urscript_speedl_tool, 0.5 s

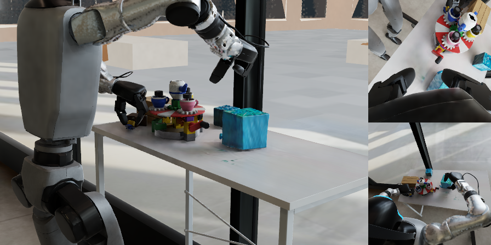R 85 173 1268, -46 77 44, 36 -29 89, 40, tips -27 54 126, -27 101 119, -53 38 50. L -152 350 1517, 1 99 -14, 87 -8 -48, 36, tips 22 60 122, 25 101 125, 50 39 48. Camera 372, 0 22 97, 100 -1 0

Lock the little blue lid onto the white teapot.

speedl(in_tool([0.000, 0.000, 0.000, 0.00, 0.00, 0.00]), a=5) # right
rq_move(135) # right
set_thumb([0.000, 0.000, 0.000]) # right
set_index([0.000, 0.000, 0.000]) # right
set_middle([0.000, 0.000, 0.000]) # right
speedl(in_tool([-0.001, 0.000, 0.000, 0.00, 0.01, -0.01]), a=5) # left
rq_move(255) # left
set_thumb([-0.004, 0.019, -0.003]) # left
set_index([-0.004, -0.014, -0.004]) # left
set_middle([0.000, 0.000, 0.000]) # left
